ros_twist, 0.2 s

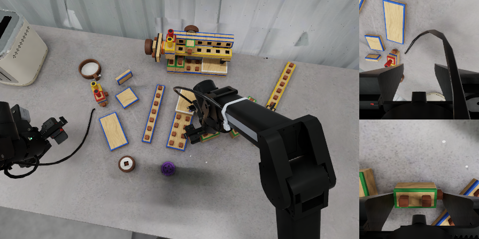R 381 -77 25, 0 0 -100, -44 90 0, 74. L 281 333 179, 41 -1 -91, -60 75 -28, 50. Camera 134 1 757, 37 3 -93, 8 -100 0

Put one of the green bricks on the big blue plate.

right_twist: {linear: {x: 0.006, y: 0.004, z: 0.015}, angular: {x: 0.03, y: -0.02, z: 0.00}}
right_gripper: {position: 0.034}
left_twist: {linear: {x: 0.000, y: 0.000, z: 0.000}, angular: {x: 0.00, y: 0.00, z: 0.00}}
left_gripper: {position: 0.051}
